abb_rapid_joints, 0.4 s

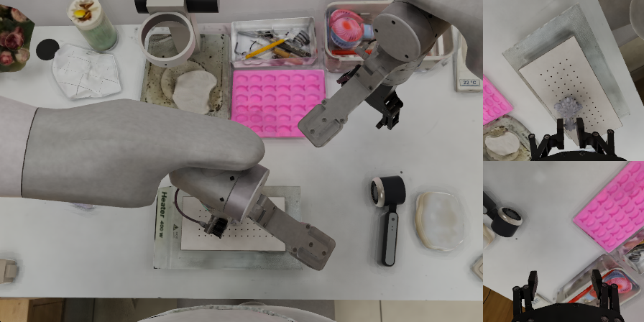R joints 126 39 -133 -102 27 3 69, 399 -179 222, 0 -1 -100, 72 69 -1, 70. L joints -117 21 111 -125 -56 58 -44, 235 31 203, 0 0 -100, -88 48 0, 16. Camera 146 -9 878, 24 4 -97, 0 -100 -4
T_ROB_R: MoveAbsJ [126.2,39.1,-132.6,-101.7,27.0,3.5,68.7], vmax, fine, tool0;
T_ROB_R: g_MoveTo 69.8;
T_ROB_L: MoveAbsJ [-116.9,21.3,110.7,-124.7,-56.5,57.8,-44.4], vmax, fine, tool0;
T_ROB_L: g_MoveTo 16.2;

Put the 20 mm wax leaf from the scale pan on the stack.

T_ROB_R: g_MoveTo 70.1;
T_ROB_L: MoveAbsJ [-115.1,20.9,111.8,-124.8,-56.1,58.0,-42.2], vmax, fine, tool0;
T_ROB_L: g_MoveTo 9.6;
